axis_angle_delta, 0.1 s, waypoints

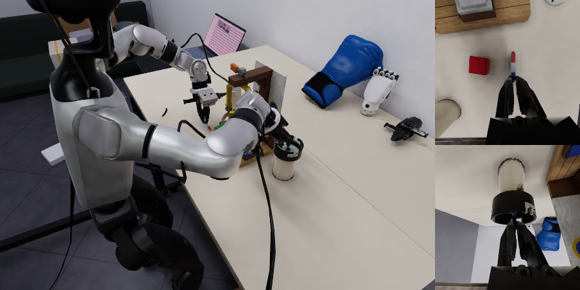R 411 -147 126, 63 -12 -77, 20 98 1, 6. L 316 147 39, -4 -34 -94, -100 9 2, 6. Camera -11 -546 585, 36 67 -65, 88 -48 -1

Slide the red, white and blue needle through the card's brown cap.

right position: -0.1 -0.1 -0.7; rotation: -0.36 0.85 -0.38 0.7; gripper: 0.0
left position: 0.0 0.0 0.0; rotation: 0.06 0.52 0.85 0.5; gripper: 0.0
